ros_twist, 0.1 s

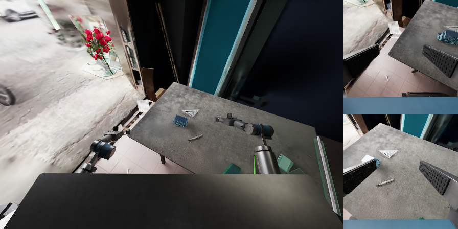R 632 -388 430, 74 1 -67, 1 -100 0, 92. L 558 392 363, 72 1 -70, 1 -100 -1, 93. Base. Camera 52 2 1166, 64 0 -77, 0 -100 0

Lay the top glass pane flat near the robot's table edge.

right_twist: {linear: {x: 0.000, y: 0.000, z: 0.000}, angular: {x: 0.00, y: 0.00, z: 0.00}}
right_gripper: {position: 0.093}
left_twist: {linear: {x: 0.000, y: 0.000, z: 0.000}, angular: {x: 0.00, y: 0.00, z: 0.00}}
left_gripper: {position: 0.093}
cmd_vel: {linear: {x: 0.046, y: 0.004}, angular: {z: 0.06}}
